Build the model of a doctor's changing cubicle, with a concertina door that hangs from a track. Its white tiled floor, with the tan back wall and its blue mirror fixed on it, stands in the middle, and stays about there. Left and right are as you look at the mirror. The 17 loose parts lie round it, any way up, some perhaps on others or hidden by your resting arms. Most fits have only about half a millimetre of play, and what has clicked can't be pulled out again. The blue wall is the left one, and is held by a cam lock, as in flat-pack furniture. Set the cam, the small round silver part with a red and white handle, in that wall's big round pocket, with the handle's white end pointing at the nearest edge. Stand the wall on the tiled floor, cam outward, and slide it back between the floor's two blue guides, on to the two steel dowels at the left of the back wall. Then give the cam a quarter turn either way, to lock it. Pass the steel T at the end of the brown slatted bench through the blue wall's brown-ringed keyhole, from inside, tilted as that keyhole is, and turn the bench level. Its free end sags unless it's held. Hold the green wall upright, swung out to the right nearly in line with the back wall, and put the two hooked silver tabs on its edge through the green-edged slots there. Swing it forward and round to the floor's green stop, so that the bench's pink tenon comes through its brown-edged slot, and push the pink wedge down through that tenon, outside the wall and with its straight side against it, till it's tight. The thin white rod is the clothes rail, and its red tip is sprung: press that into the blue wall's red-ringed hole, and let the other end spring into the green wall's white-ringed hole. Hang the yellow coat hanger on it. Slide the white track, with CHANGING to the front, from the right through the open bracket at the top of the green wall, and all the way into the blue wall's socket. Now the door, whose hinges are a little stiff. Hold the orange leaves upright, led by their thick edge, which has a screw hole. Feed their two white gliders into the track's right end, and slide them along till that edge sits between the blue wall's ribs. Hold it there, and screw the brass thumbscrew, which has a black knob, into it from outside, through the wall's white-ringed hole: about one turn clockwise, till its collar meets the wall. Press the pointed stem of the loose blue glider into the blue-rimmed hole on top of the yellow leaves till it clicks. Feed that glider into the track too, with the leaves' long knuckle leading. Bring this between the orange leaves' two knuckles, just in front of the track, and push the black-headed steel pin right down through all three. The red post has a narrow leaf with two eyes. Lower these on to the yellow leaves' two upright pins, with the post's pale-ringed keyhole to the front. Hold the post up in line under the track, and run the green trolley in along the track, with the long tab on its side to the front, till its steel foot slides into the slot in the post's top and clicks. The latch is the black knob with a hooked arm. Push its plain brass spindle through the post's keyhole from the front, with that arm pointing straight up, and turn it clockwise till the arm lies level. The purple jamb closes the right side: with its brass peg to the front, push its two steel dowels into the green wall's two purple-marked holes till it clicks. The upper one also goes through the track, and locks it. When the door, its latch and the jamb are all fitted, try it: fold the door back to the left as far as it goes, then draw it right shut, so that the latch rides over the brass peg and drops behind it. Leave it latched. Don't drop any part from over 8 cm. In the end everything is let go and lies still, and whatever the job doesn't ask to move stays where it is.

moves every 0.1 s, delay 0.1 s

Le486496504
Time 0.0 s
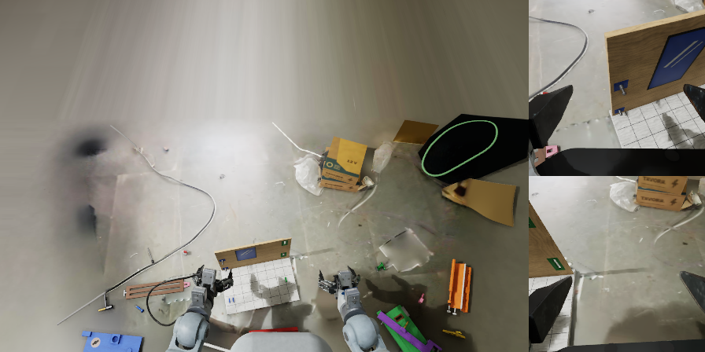C560 R556836350488559580599500515102e592777204 L451834351512559580599499486101e419779204

Le472492508
Le467490511
L502500500e467489512
L502500500e468489514
L502500500e469488515
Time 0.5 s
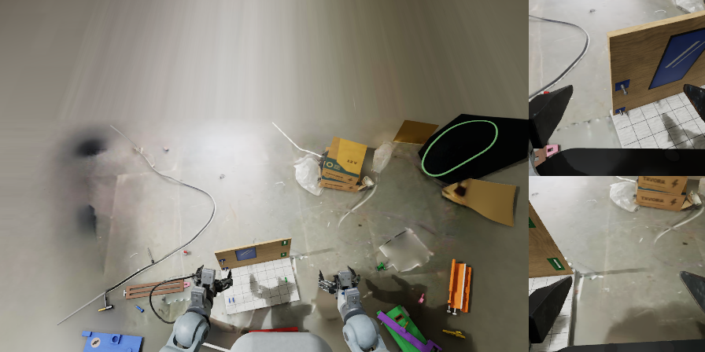C560 R556836350488559580599500515102e592777204 L450835351512559580599498487101e406775209

L502500500e470487517
L502500500e471487518
L502500500e472486520
L502500500e473486521
Le475485522
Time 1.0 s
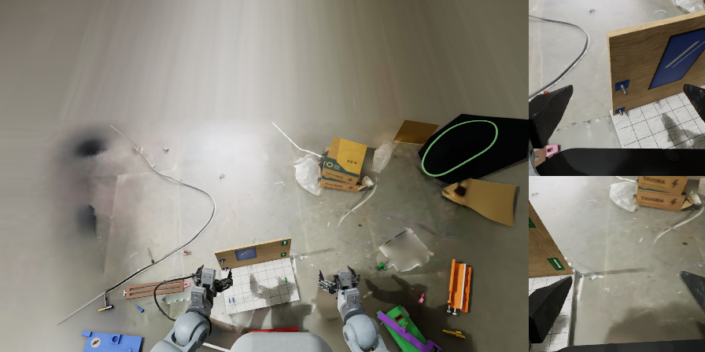C560 R556836350488559580599500515102e592777204 L451834351512559580599498487101e392768218

Le476485523
Le477484524
Le479484525
Le480483526
Le482483528
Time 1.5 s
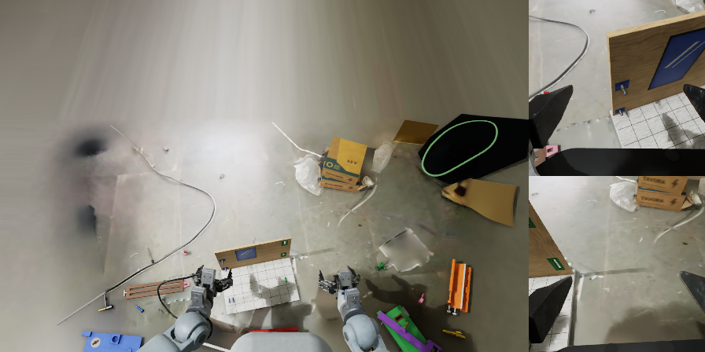C560 R556836350488559580599500515102e592777204 L451834351512559580599498487101e381760231

Le483482528
Le485482529
Le487482530
Le488482530
Le490482531
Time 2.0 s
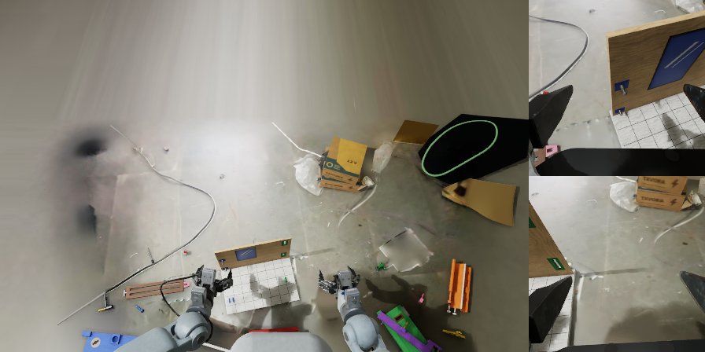C560 R556836350488559580599500515102e592777204 L451834351512559580599498486101e374752244

hold
hold
hold
hold
hold
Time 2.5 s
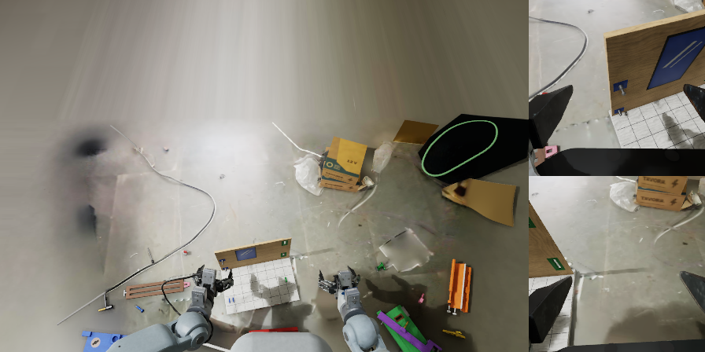C560 R556836350488559580599500515102e592777204 L451834351512559580599498486101e373748251

L489510504497499502500
L479521508494497504500
L473525512493497505500
L484514509496498503500
L483514509495498503500
L480521509491498504500
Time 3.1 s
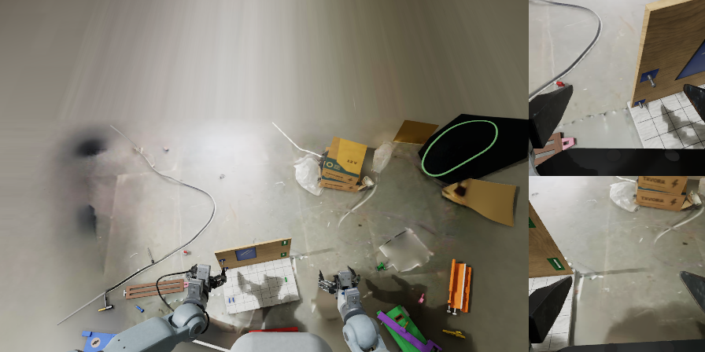C560 R556836350488559580599500515102e592777204 L442844354506568573599503490101e374750253

L476521512492497505500
L476519513492497506500
L475523512490496506500
L479516512493497504500
L478516512492496504500
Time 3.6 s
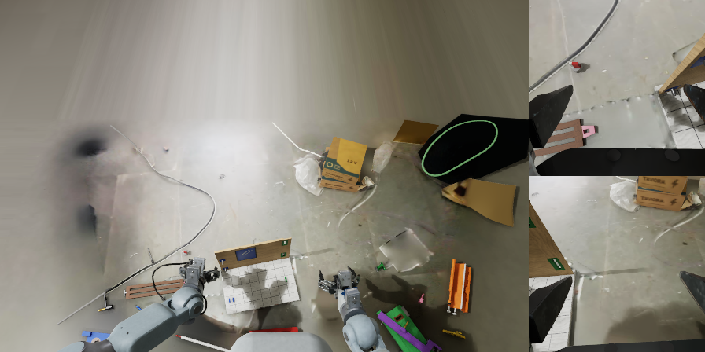C560 R556836350488559580599500515102e592777204 L431855360495578562599511494101e377753258

L478519511490496505500
L478516514492496505500
L486509509496497503500
L488508506496497503500
L490509505495498503500
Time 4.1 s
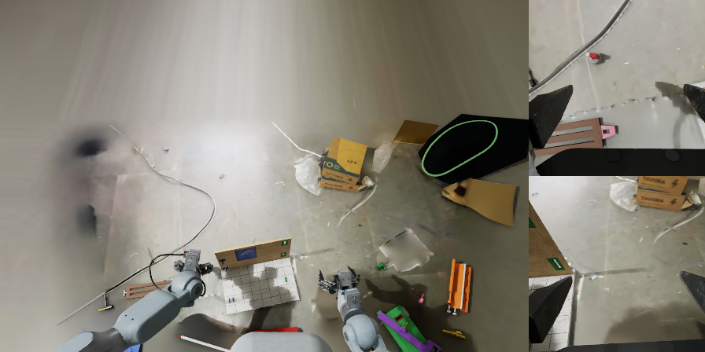C560 R556836350488559580599500515102e592777204 L423863363486585550598518497101e380757264

L489508507496498502500
L490507506497498502500e503498514
L492506504497498502500e502496514
L494505504498499502500
L495505503498499502500
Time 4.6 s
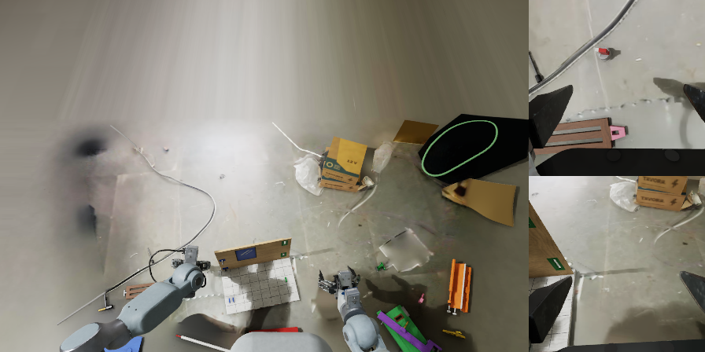C560 R556836350488559580599500515102e592777204 L418866366481587545598521500101e382757269

L495506502497499501500
L495505502497499501500e502496512
L496503502e500494512
L498501502
hold
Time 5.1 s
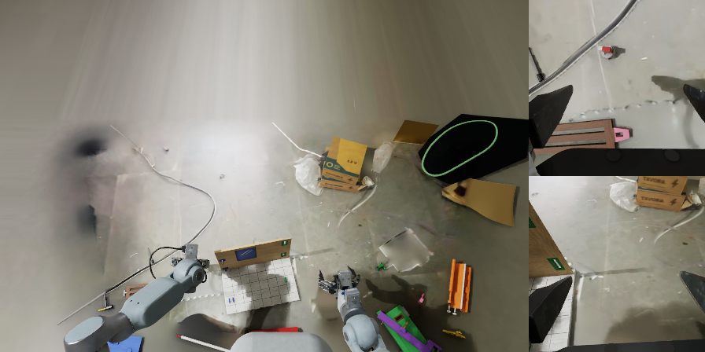C560 R556836350488559580599500515102e592777204 L417868367479588542597523500101e383757272

hold
hold
hold
L498501503500492498460
L496502506501484496460
L497502509502481496460
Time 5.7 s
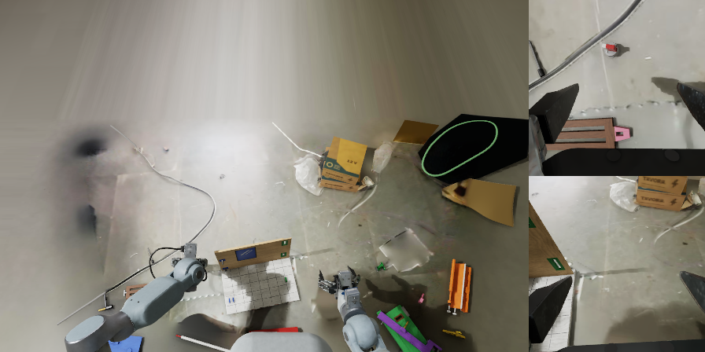C560 R556836350488559580599500515102e592777204 L416868368477589540597520511073e385758273

L496503507501481496477
L496503507501482496489
L494503508501481496500e512508509
L495503507500481496500e512508510
L495501509501482496500
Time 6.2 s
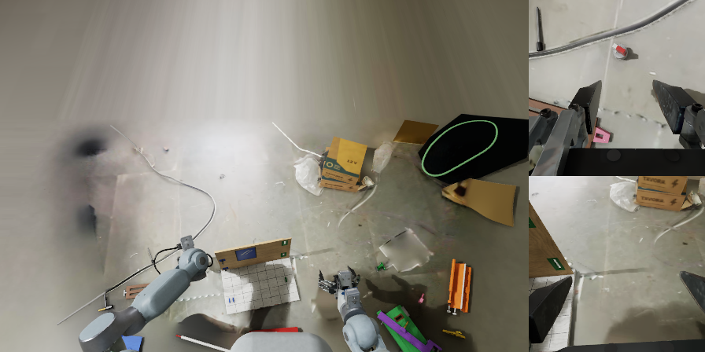C560 R556836350488559580599500515102e592777204 L414870371471590532589513544050e391764277

L496501509501481496500
L495502507500480496500
L496501508501481496500
L495501508501481496500
L495501507500481496500
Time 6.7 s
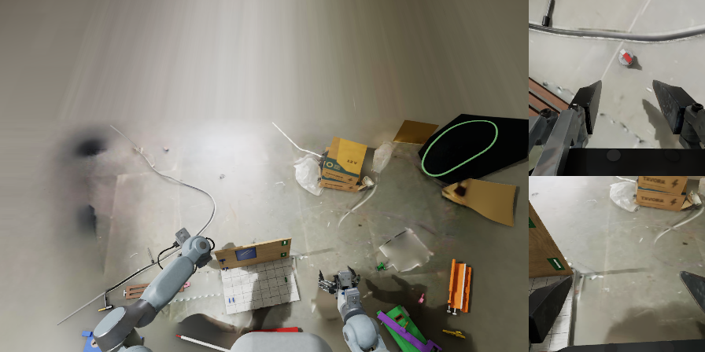C560 R556836350488559580599500515102e592777204 L412871374468592522570507571050e399768281

L496501508500481496500
L496501508501480496500
L496501507500480496500
L496501506500481496500
L495500507501481496500
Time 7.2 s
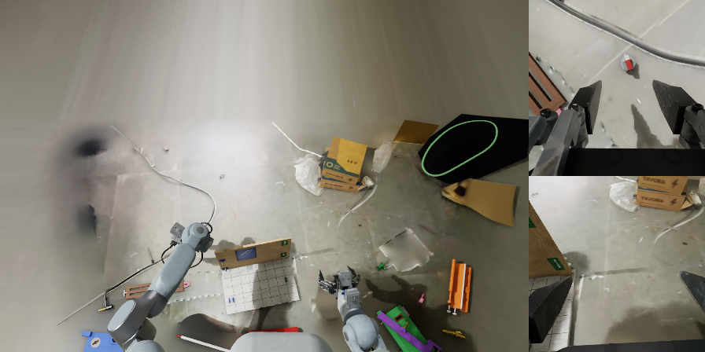C560 R556836350488559580599500515102e592777204 L411871378469594512542502591050e407771287

L495501506500481496500
L496501506500480496500
L498500504500488498500
L499500501500497499500
hold
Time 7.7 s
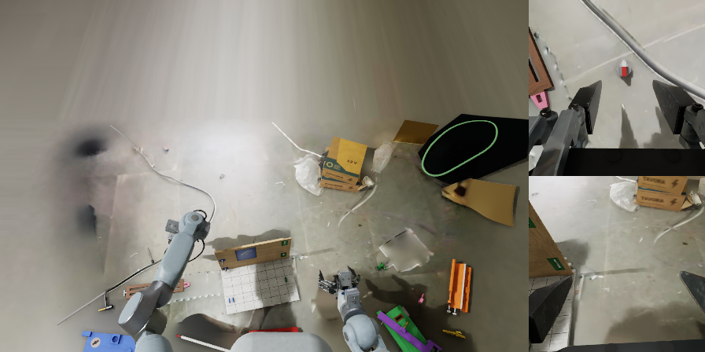C560 R556836350488559580599500515102e592777204 L409871380472596505519501598050e413771292

hold
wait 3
L499511500500499500475
L497521499500498501475
L496518497499498501483
L495514498500499501495
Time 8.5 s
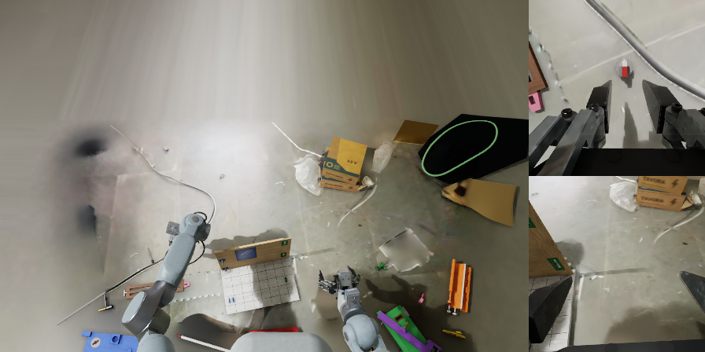C560 R556836350488559580599500515102e592777204 L409877379472596504518501598026e415772293

L495514501
L497514499
L497512499
L496509500
L496508500
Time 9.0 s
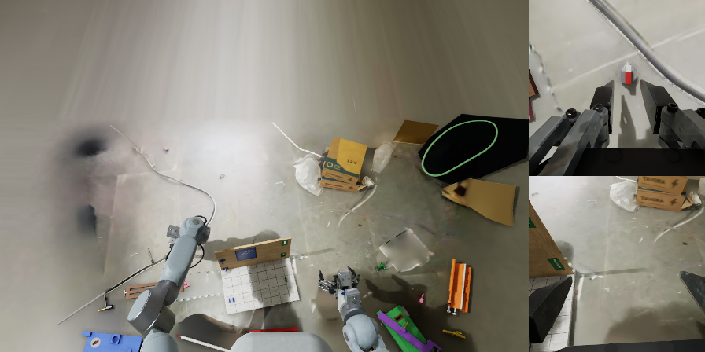C560 R556836350488559580599500515102e592777204 L407883380472596505517500598026e418772294

L496507500
L498504500
L498505500
L498506501
L498505500
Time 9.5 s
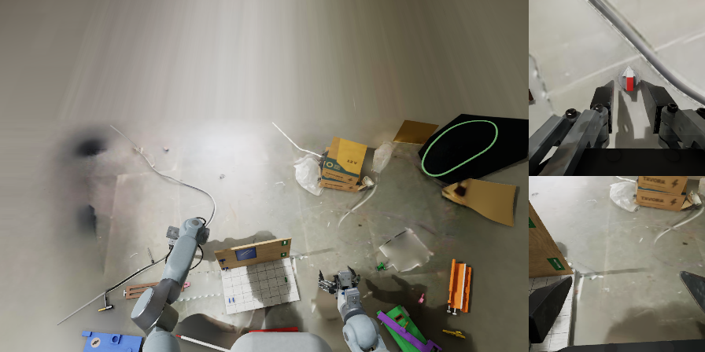C560 R556836350488559580599500515102e592777204 L406886380472596505517500598026e420772295

L498502500499500501474
L499500500500500500474
L500499501500500500484
L500499500500500500495
L500500500500500500495
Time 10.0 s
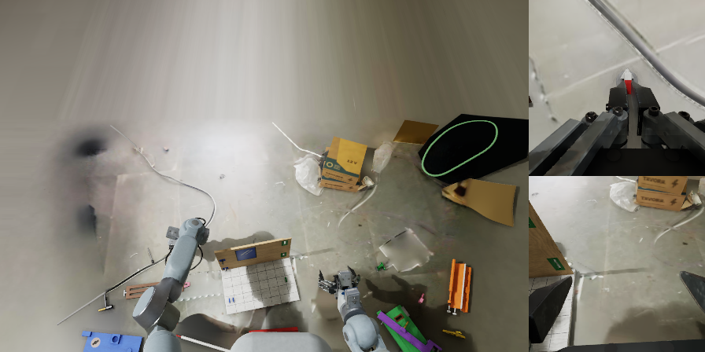C560 R556836350488559580599500515102e592777203 L406886380471596505517500599005e420772296

L500500500500500500495
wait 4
R513498492499502502500 L500490500
R525497484497505505500 L500480500
R530496482497505505500 L501476503
R530495482498505505500e511481482 L497484495501505500495
R532495481497506505500e513479482 L491492486501509500495
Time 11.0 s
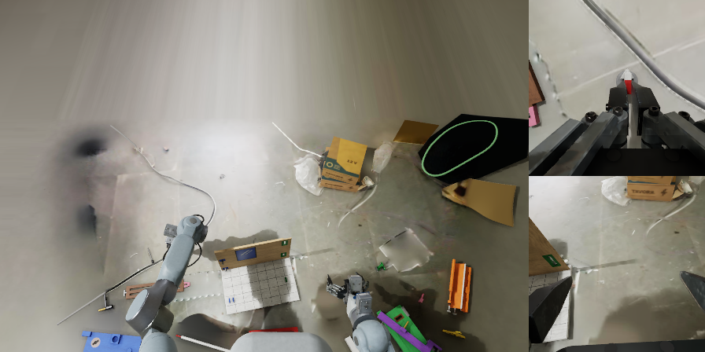C560 R565835344489561579599508508102e593772197 L405879379471596506519500598005e413772291

R530496482497506504500 L487497480500510501495
R530495482498506504500 L487499477501512500495
R531495480497506505500 L487500475501514500495
R530495481497506504500e509478484 L484502473501513500495
R530495481498506504500e510477485 L487502474501514500495
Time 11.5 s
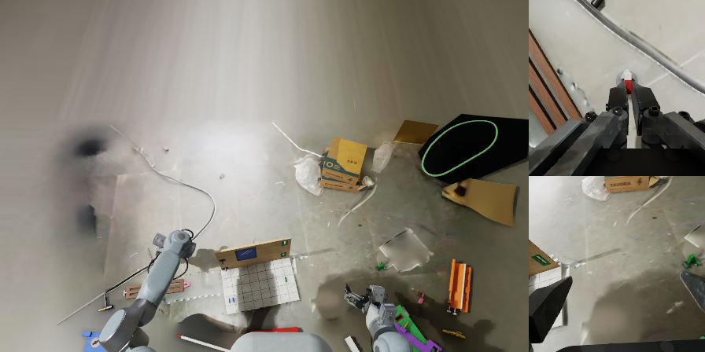C560 R580833334491564577598518497102e596762188 L395878368472595513539499592005e398770277

R530495480498506504500 L486501472501515500495
R529496480497505504500 L485501473501514500495
R529495481497506504500 L485501472501514501495
R532495479497507505500 L486500472501514501495
R529496480498506504500e504477487 L487501472500513500495
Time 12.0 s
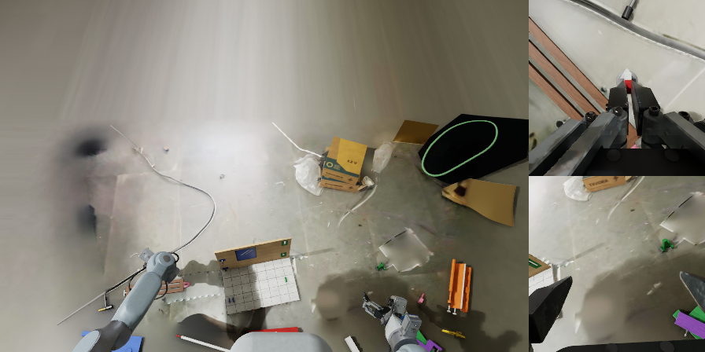C560 R593831324493566575595526486102e598753181 L386878355476595522560497580005e384762263

R518498488499503501500e509482494 L485501471501514500495
R507501495 L484500469501515501495
L485502470499512501495
L488501472500511500495
L486500470501513500495
